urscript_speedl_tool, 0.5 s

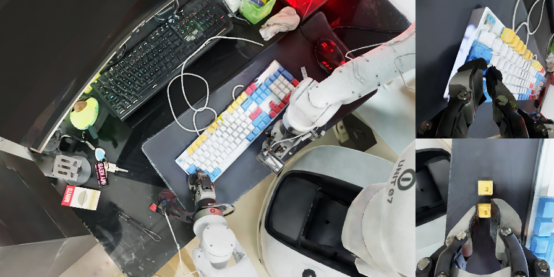R 183 1101 188, -29 90 -33, -76 0 66, 15. L -19 1079 121, -17 61 77, 18 -75 63, 0. Camera 1120, 0 98 20, 100 0 0

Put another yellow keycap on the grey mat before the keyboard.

speedl(in_tool([0.026, 0.005, -0.051, 0.00, 0.00, 0.00]), a=5) # right
rq_move(192) # right
speedl(in_tool([0.000, 0.000, 0.000, 0.00, 0.00, 0.00]), a=5) # left
rq_move(255) # left
